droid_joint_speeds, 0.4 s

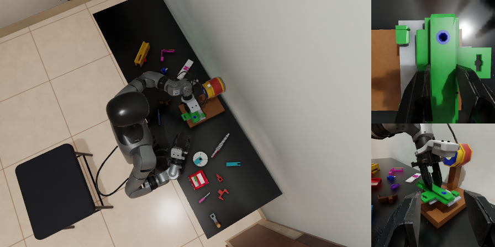R joints 28 -20 -3 -30 23 -15 49, 185 -92 158, 66 75 6, 75 -66 8, 46. L joints -65 40 -48 -7 -1 60 -72, 290 27 90, 1 -45 -89, -100 -2 0, 27. Camera 87 -322 1257, 12 25 -96, 90 -44 0

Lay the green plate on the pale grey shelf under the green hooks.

[0.05, 0.08, -0.02, 0.03, -0.16, -0.17, -0.03, 0.41, -0.05, 0.05, -0.06, 0.00, -0.13, -0.01, 0.10, 1.00]
